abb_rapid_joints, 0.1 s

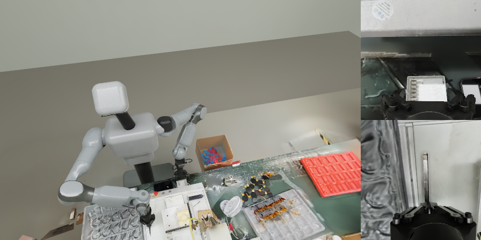R joints 35 70 -86 100 -14 0 -67, 466 9 156, 26 -2 -97, 4 100 0, 6. L joints 123 -38 -27 -129 -55 20 -36, 178 286 17, 50 0 -87, 0 -100 0, 89. Camera 775 141 1547, -63 14 -77, 22 98 0
T_ROB_R: MoveAbsJ [34.9,70.4,-85.7,99.6,-13.9,0.1,-66.7], vmax, fine, tool0;
T_ROB_R: g_MoveTo 6.1;
T_ROB_L: MoveAbsJ [123.1,-37.6,-26.5,-129.3,-55.0,20.0,-35.7], vmax, fine, tool0;
T_ROB_L: g_MoveTo 89.4;

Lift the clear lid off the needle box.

T_ROB_R: MoveAbsJ [36.0,70.1,-85.0,100.2,-12.8,0.6,-67.6], vmax, fine, tool0;
T_ROB_R: g_MoveTo 3.2;
T_ROB_L: MoveAbsJ [123.1,-37.5,-26.6,-129.5,-55.1,20.2,-35.8], vmax, fine, tool0;
T_ROB_L: g_MoveTo 88.7;
